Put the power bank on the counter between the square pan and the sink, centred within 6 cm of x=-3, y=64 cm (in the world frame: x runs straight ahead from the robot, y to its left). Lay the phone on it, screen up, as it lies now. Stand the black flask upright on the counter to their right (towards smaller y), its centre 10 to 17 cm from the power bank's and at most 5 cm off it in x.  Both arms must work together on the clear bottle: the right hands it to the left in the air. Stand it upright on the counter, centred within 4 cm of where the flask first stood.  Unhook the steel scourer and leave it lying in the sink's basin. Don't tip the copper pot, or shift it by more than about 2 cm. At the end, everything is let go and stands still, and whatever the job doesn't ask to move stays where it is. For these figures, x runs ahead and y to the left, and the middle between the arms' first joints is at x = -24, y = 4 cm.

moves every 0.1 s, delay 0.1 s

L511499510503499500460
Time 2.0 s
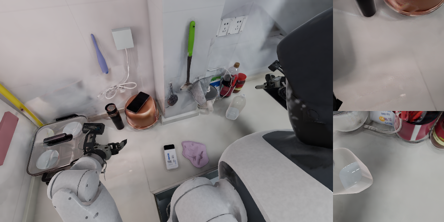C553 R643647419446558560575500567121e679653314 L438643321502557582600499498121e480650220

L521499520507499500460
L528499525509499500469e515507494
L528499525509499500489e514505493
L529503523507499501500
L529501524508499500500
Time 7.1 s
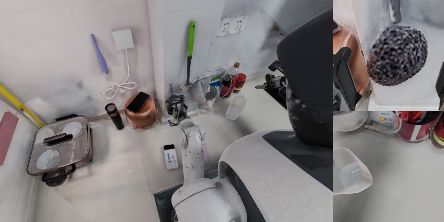C553 R643647419446558560575500567121e679653314 L508652387471511595596500529079e527670251

L498501506
L498501505
L498501505
L498501506
L498500505
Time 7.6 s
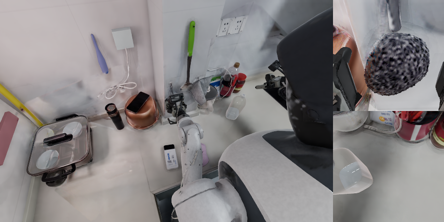C553 R643647419446558560575500567121e679653314 L507653390471511595596500529079e525670254

L499499503
hold
Le495500500
Le495500500
hold
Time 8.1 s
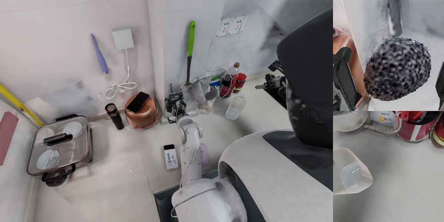C553 R643647419446558560575500567121e679653314 L507652391471511595596500529079e524670255

hold
hold
L500501500500499500495
L500501500500499500495
L500500500501500500492
L499499500501500500492
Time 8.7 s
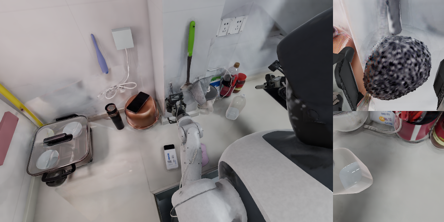C553 R643647419446558560575500567121e679653314 L507653391471511595596500530074e524670255

L499500500500500500492
L499501500500500500492
L499500500500500500492
L499500500500500500492
L500500500500500500492
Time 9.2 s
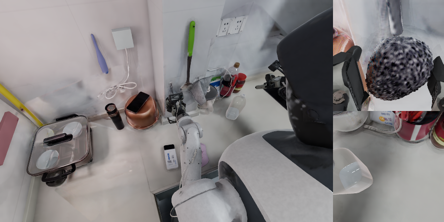C553 R643647419446558560575500567121e679653314 L507653391471510595596500529062e524670255

L500500500500500500492
L500500500500500500492
L500500500500500500492
L500500500500500500495
L500500500500500500495
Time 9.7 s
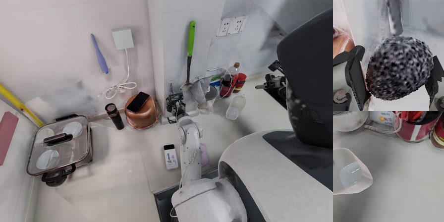C553 R643647419446558560575500567121e679653314 L507653391471510595596500530057e524670255

L500500500500500500506
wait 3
L501495498
L501491496
L503489492
L505491488
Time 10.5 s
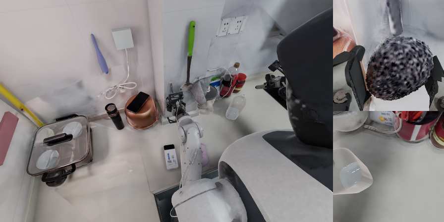C553 R643647419446558560575500567121e679653314 L507650390470510595595500530057e524670255

L507494482
L508494478499500500500
L498497476492504499500
L487500476485507497500
L475497477484507498500
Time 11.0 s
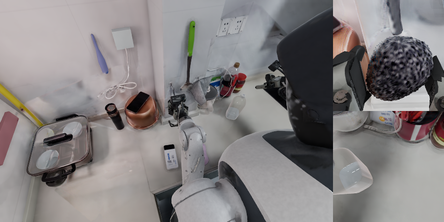C553 R643647419446558560575500567121e679653314 L509649380475520595597501525057e523670249

L475495481485507498500
L473496482485507498500
L473496483485507498500
L470497481485506498500
L469498480485505498500e461493521
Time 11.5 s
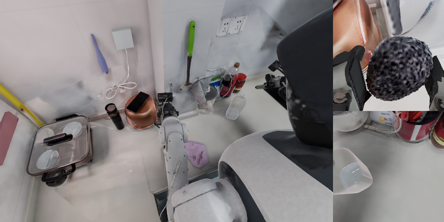C553 R643647419446558560575500567121e679653314 L498651370491550586600501509057e510669255

L468500479486503499500e432484503
L468501479487502499500
L468505477488501501500
L467506476489499501500e440464474
L470508476491497500500e460471473
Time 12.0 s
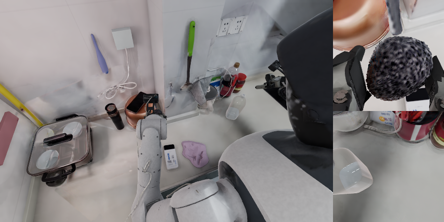C553 R643647419446558560575500567121e679653314 L484652359499569572600498503057e481660253

L470509476492496501500
L473511476493495500500
L473511476494495499500
L473512475494495499500e486480472
L473512475493495500500e485477471
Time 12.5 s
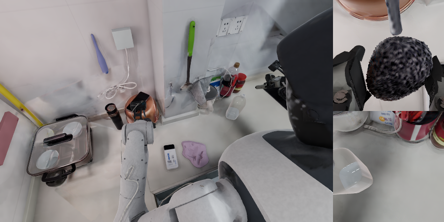C553 R643647419446558560575500567121e679653314 L471656347495577563599498510057e470650242

L474512473493494500500
L476511473494494499500
L479512471495494499500e497483471
L480512471495493499500e497479468
L481513468494493500500
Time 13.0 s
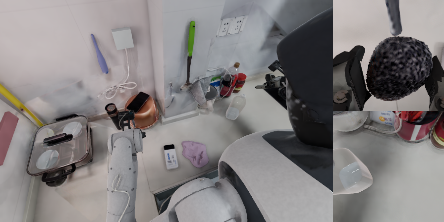C553 R643647419446558560575500567121e679653314 L459661334490583555598498520057e467642229

L483512468496493500500
L486512467496493499500e511490471
L487512467496492499500e509486469
L487511466496492500500
L490512465497492499500
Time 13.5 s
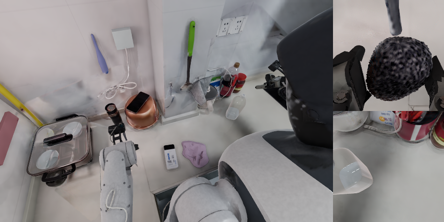C553 R643647419446558560575500567121e679653314 L451667318485587547595499533057e470637215

L491512465498492499500e521491470
L492512465498492499500e520485469
L493512463497492500500
L495511463498491499500
L496511464499491499500e528487473
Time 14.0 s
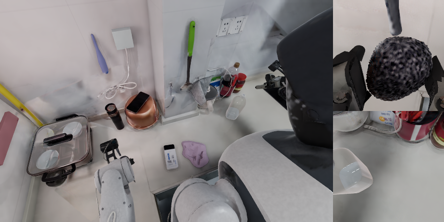C553 R643647419446558560575500567121e679653314 L446672301480589541589500545057e481635202

L496511464499491500500e527480472
L497512462498491500500
L498511463499491499500
L498510464500491499500e532485481
L498510464499491500500e531482482
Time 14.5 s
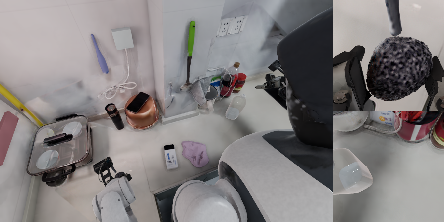C553 R643647419446558560575500567121e679653314 L445677284474589538581499558057e496630191

L499511461498491500500
L498511463499491500500
L498510463499490499500
L498510463499490499500
L497510463499491500500
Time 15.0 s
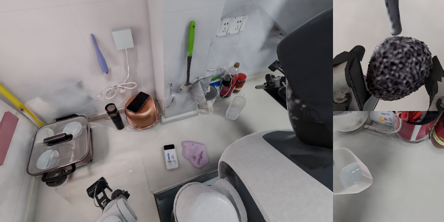C553 R643647419446558560575500567121e679653314 L444682267470590532571499570057e512625185

L497511463499491500500
L498511462499490500500
L498510463499490499500
L498510463499491499500
L497510463499491500500
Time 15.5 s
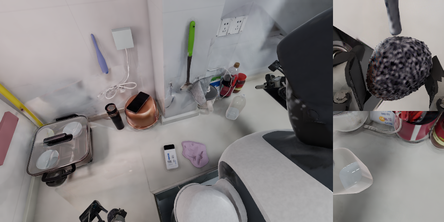C553 R643647419446558560575500567121e679653314 L442687249466590526560499580057e526623185

L498509465499491500500
L499508470499493500500
L499506476500494500500
L499504485500496500500
L499503488500497500500
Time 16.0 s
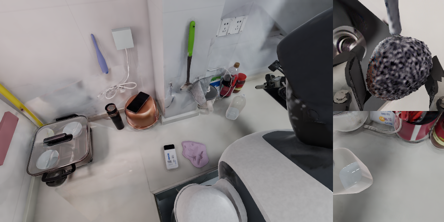C553 R643647419446558560575500567121e679653314 L441691236463590521549500587057e533621185

L500503488500497500500
L500503487499497500500
L500502490
L499502491500498500500e504504503
L499502492e504505503
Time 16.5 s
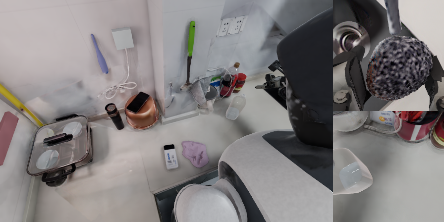C553 R643647419446558560575500567121e679653314 L441692231462590520546500589057e535621186

L499501494500498500500
L500501494
L500502493499498500500
L500502494
L500501497
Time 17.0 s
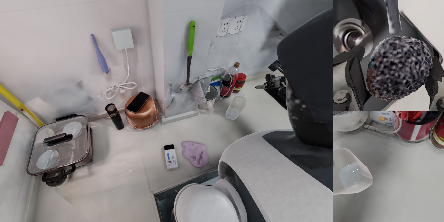C553 R643647419446558560575500567121e679653314 L441693228462591519544500590057e536622186

hold
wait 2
L496510490
L493520482500500498500
L491525479499499497500
L490525481
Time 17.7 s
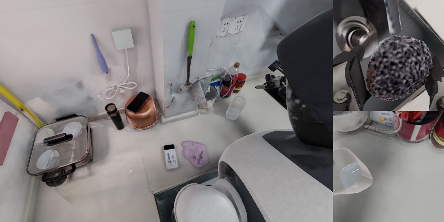C553 R643647419446558560575500567121e679653314 L439698223463591518543500590057e535623186

L490525481499500498500
L491526480
L490525481499500498500
L492526481
L491527483499500498500
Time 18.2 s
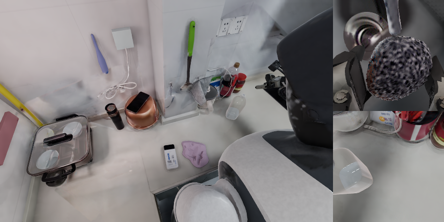C553 R643647419446558560575500567121e679653314 L434710213466593516543500590057e528627186

L492528484
L491529487500500498500
L492530487500500497500
L493531489
L493531490499500498500
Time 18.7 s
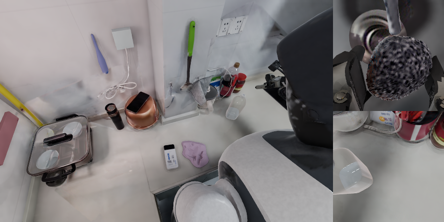C553 R643647419446558560575500567121e679653314 L430725205469594515543500590057e520632188

L495532492
L494532494499500499500
L496533495499500498500
L496533497
L495533498500500498500
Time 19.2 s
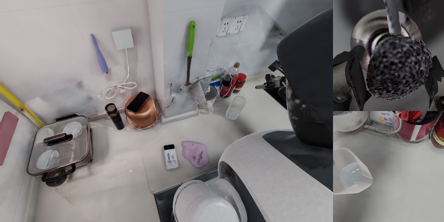C553 R643647419446558560575500567121e679653314 L428741200472595513543500590057e512638192

L496534497
L495530498
L497526499499500499500
L497521500
L497512501
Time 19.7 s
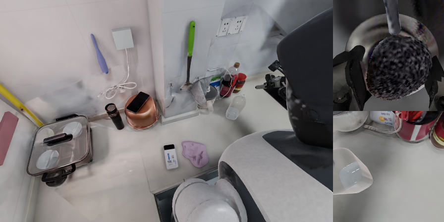C553 R643647419446558560575500567121e679653314 L426756198474596512543500590057e504645199

L498509500
L498509500500500499500
L498510500
L497508500
L498507500
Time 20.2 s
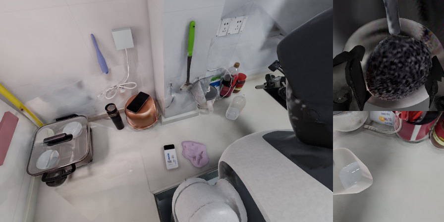C553 R643647419446558560575500567121e679653314 L426761198475596512543500590057e499647203

L498505501
L498505501
L498505501
L499505501
L498503501
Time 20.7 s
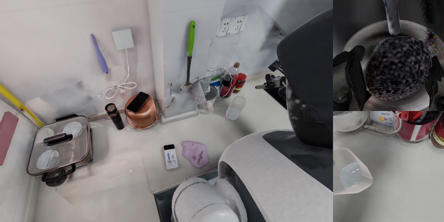C553 R643647419446558560575500567121e679653314 L425764197475596512543500590057e497649205

L498501501
hold
hold
hold
L499500501500501499540
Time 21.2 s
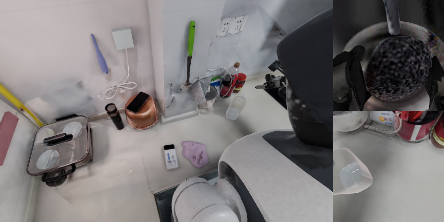C553 R643647419446558560575500567121e679653314 L425765197475596512543500590057e496649206

L500500501500501499540
L500499500500500500540
L501500499500500500533
L502476500500500501521
L502452503501500502510
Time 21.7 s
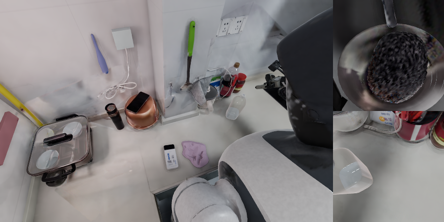C553 R643647419446558560575500567121e679653314 L425763198475596512543500590115e497648204

L501439502501500503500
L502439501501500503500
L502438503501501503500
L502439502500501503500
L501439503501501503500
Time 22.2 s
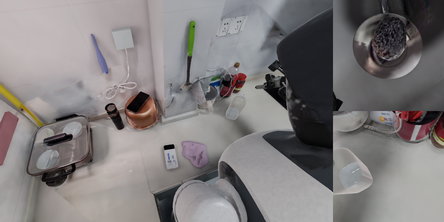C553 R643647419446558560575500567121e679653314 L426735201471595514543499590120e513636191

L502439503501500503500
L501442511501501504500
L501445520501504504500
L500460528501505503500
L499474530501505502500
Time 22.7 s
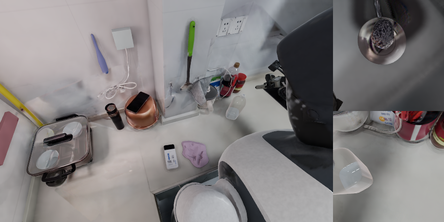C553 R643647419446558560575500567121e679653314 L427707207467593518546499589120e522625185

L500487523501504501500
L499491524501504502500
L499493530501505502500
L499495538501507501500
L498497539501507501500
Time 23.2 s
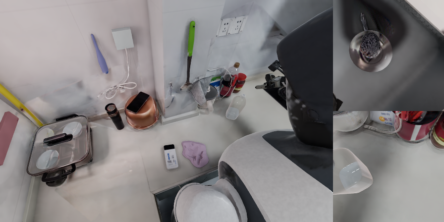C553 R643647419446558560575500567121e679653314 L426700221466591522552499585120e521624185

L498497539502507502500
L499497539502507502500
L499497539501506501500
L499497539501507501500
L500497539502507502500
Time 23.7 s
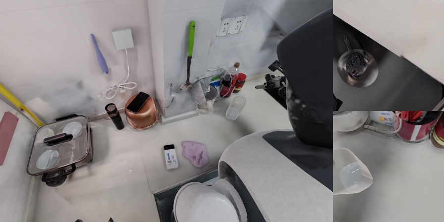C553 R643647419446558560575500567121e679653314 L426699239466590527561499579120e516627186

L501497538502506502500
L502497539502507501500
L502497539501507501500
L503498539501507501500
L505498539502507501500e486512509
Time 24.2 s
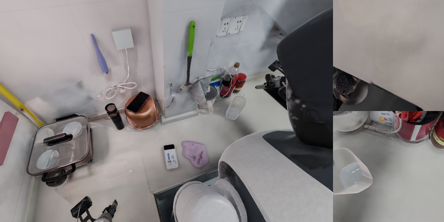C553 R643647419446558560575500567121e679653314 L426698257467589532569499572120e508631188

L506498538502507501500e487512509
L507498539502507502500
L509498538501507502500
L511499538501507501500
L512499537501508501500
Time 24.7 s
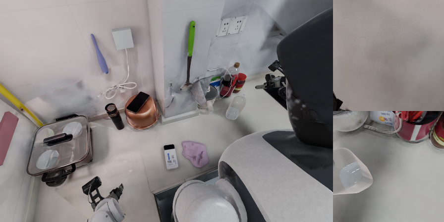C553 R643647419446558560575500567121e679653314 L429697275468587538577500564120e501635192

L513499536502508501500
L515500535502507500500
L516500535501507501500
L519500535501507501500
L521501534501508500500
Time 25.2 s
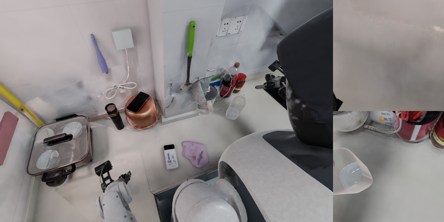C553 R643647419446558560575500567121e679653314 L436698292472586543584500555120e494638197

L522501532501508500500
L522501531501507501500
L524501530501507501500
L524501530501507500500
L525502529501507500500
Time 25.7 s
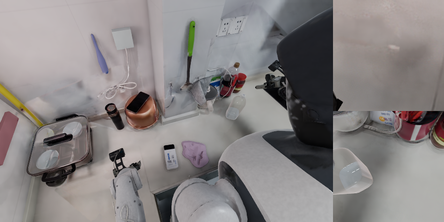C553 R643647419446558560575500567121e679653314 L447699307476585547589500545120e488641203

L526502529501507500500
L528502527501507500500e495511514
L529501525502506501500e497511514
L531501523502506500500
L533502522501506500500
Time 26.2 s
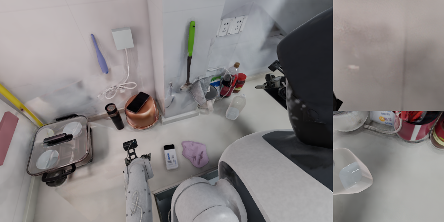C553 R643647419446558560575500567121e679653314 L460700320481584551594500535120e484646210

L533502519501506500500
L535502517501506500500
L535502515501505500500
L537502514501505499500
L537503512501505499500
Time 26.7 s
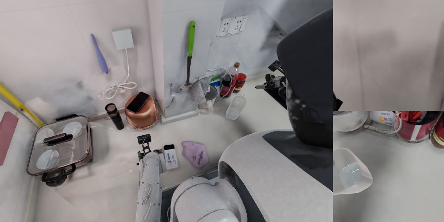C553 R643647419446558560575500567121e679653314 L476702328485583553596500527120e483649215

L536503511501505500500
L523501507501503500500
L521500507501503499500
L521501507
L523501507501503500500
